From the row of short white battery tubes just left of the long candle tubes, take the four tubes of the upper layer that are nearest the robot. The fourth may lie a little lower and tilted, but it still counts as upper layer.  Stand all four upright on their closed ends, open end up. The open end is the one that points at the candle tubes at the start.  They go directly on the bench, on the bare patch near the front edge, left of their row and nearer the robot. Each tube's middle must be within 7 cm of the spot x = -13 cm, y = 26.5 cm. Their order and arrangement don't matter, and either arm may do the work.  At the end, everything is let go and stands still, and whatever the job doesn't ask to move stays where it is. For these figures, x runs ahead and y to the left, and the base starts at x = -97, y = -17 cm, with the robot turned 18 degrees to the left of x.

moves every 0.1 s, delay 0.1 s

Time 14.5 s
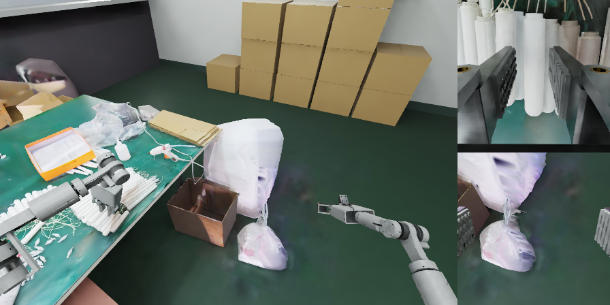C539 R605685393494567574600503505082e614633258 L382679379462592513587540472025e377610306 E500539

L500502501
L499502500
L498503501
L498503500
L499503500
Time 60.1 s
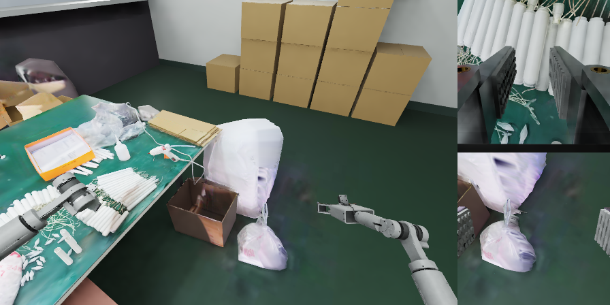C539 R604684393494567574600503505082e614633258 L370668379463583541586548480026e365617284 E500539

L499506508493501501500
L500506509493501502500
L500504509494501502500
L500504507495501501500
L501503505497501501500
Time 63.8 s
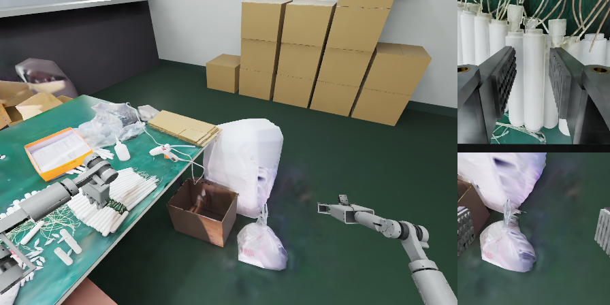C539 R604684393494567574600503505082e614633258 L367681389460589520581545463026e374610304 E500539

L499503500
L499503500
L498504501
L500500500
L500500500
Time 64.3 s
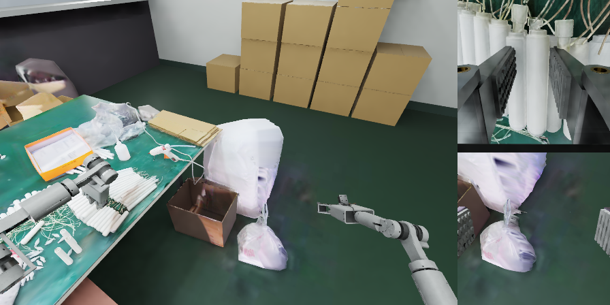C539 R604684393494567574600503505082e614633258 L366682390459589521581546463026e374610304 E500539

L500501499
L500499499
L500499499
hold
L500501500500500500494
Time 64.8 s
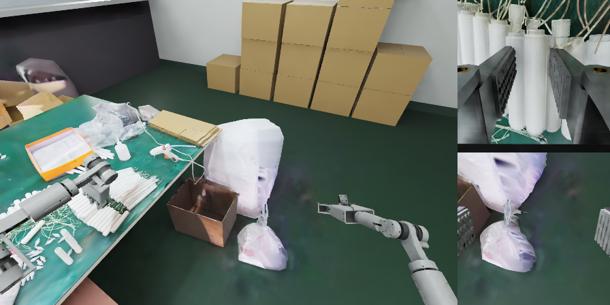C539 R604684393494567574600503505082e614633258 L367682390460589521581545463026e374610304 E500539

L500502500500500500494
L499501500500500500484
L499500499500500500486
L500500499500500500489
L500501499500500500493
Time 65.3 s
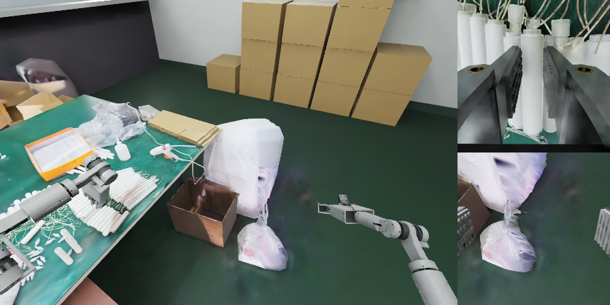C539 R604684393494567574600503505082e614633258 L367682390460589521581545462016e374610304 E500539

L500501500500500500493
L502489498500500500493
L504477497
L504485500
L501496501
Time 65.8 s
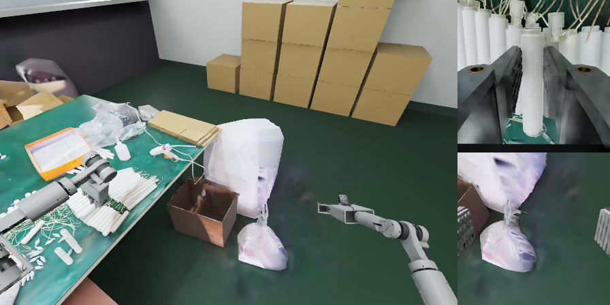C539 R604684393494567574600503505082e614633258 L368678388460589520581545462016e373610303 E500539

hold
hold
L506494492508498498507
L511488484516496496500
L513485474517497496500
L515483469516497496500
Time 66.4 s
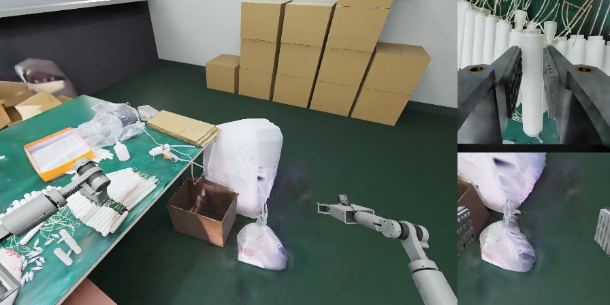C539 R604684393494567574600503505082e614633258 L372672385462586534584547473016e370614294 E500539

L518481467517497496500
L519480466517497496500
L518482467516497495500
L517482469517496495500
L515486472517496496500
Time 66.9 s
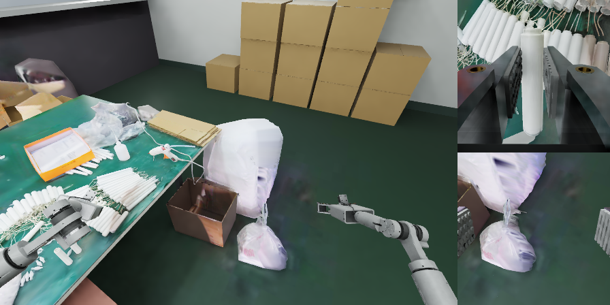C539 R604684393494567574600503505082e614633258 L381660369465573559589546496016e366622267 E500539

L514489476516497496500
L507498480514497497500
L501506483512498497500e503499453
L499508486508499498500e503498461
L498508485508498498500
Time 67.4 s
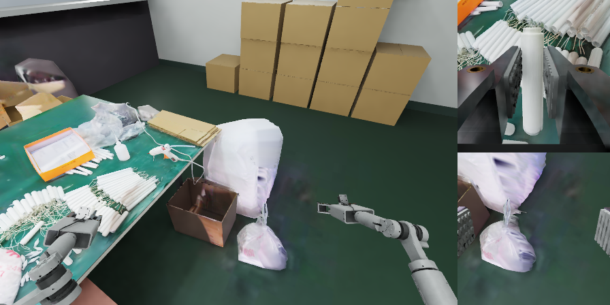C539 R604684393494567574600503505082e614633258 L386656359466555576591539513016e367624242 E500539

L498506486511497497500
L498507487509498498500
L498507487509498499500
L498506486511498498500
L498507487509498498500
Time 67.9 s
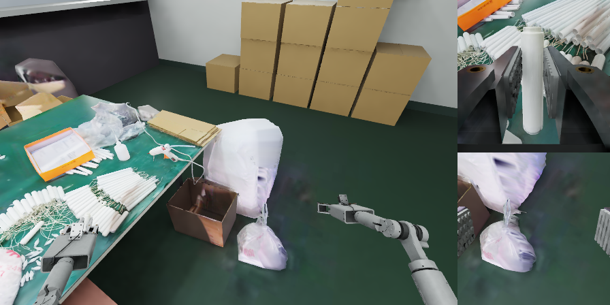C539 R604684393494567574600503505082e614633258 L385658354464540584592530525016e368622228 E500539

L498507488509498498500
L499507488511498497500
L498507488509498498500
L498507489509498499500
L497508489511498498500
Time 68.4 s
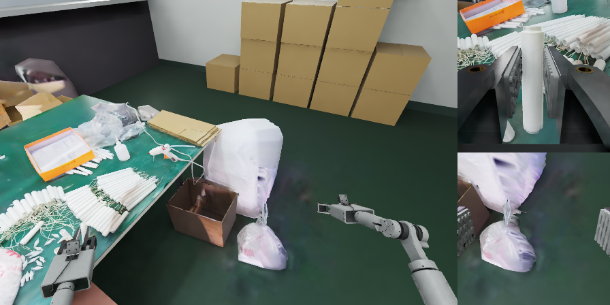C539 R604684393494567574600503505082e614633258 L384661348462525589592520533016e369620222 E500539

L498507490509498498500
L497507490509498498500
L497508490511498498500
L498508492509498498500
L497509494510498498500
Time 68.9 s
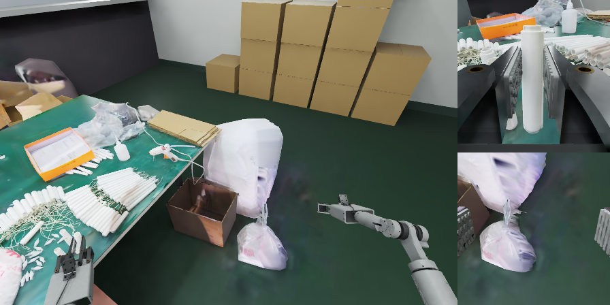C539 R604684393494567574600503505082e614633258 L382665341459509591591509541016e371621223 E500539

L496510494512498498500
L498509496510499498500
L499508499504500499500
L499509500
L499508499
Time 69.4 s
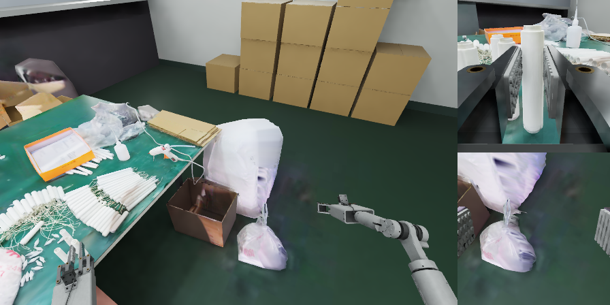C539 R604684393494567574600503505082e614633258 L380670339457496590590500543016e376625228 E500539

L500508499
L500506500
L500504501e499502508
L500502500500500500514e498501507
L502500501500500500510
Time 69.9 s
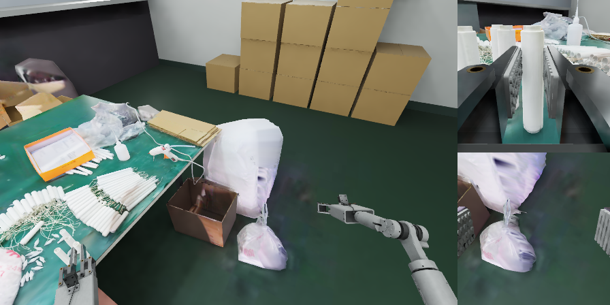C539 R604684393494567574600503505082e614633258 L380672339456496590590499544017e377626230 E500539

L501500500500500500507
hold
hold
hold
L502498495
L504496490
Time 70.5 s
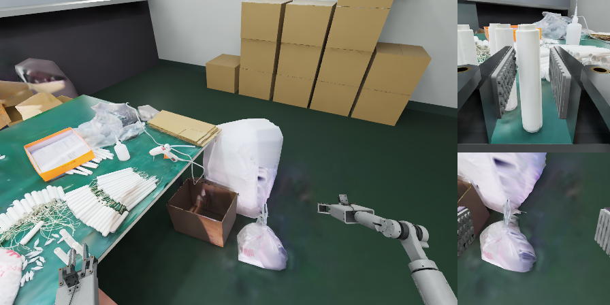C539 R604684393494567574600503505082e614633258 L380673339456496590590499544025e377625230 E500539

L504497490
L505482488
L506468485
L507464483500500499514
L506463482500500500514
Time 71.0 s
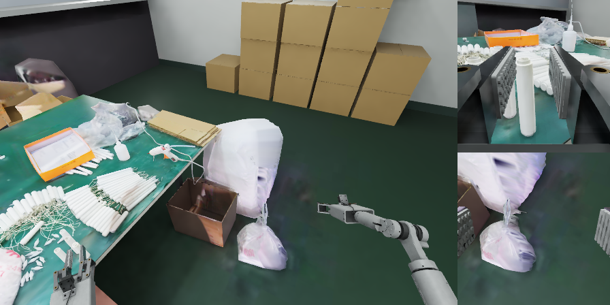C539 R604684393494567574600503505082e614633258 L384663333457496590590499543027e375623223 E500539

L503480489500500500511e492493492
L500497497e496499502
hold
hold
hold
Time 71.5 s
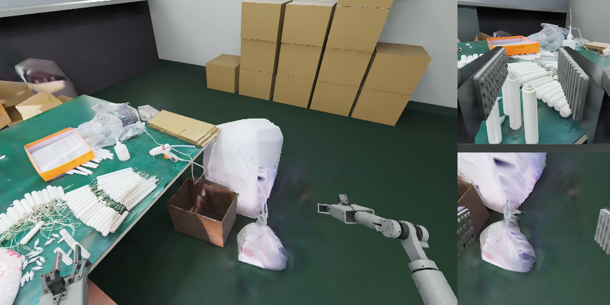C539 R604684393494567574600503505082e614633258 L385655329457496590590499543038e371620219 E500539

hold
hold
hold
hold
hold
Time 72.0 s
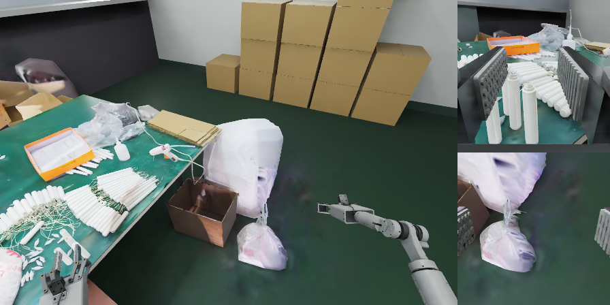C539 R604684393494567574600503505082e614633258 L385655329457496590590499543038e371620219 E500539

hold
hold
hold
hold
hold
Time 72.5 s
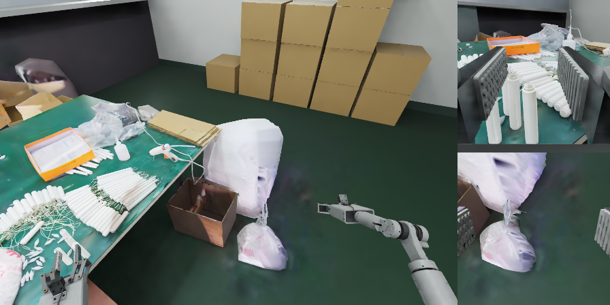C539 R604684393494567574600503505082e614633258 L385655329457496590590499543038e371620219 E500539

done
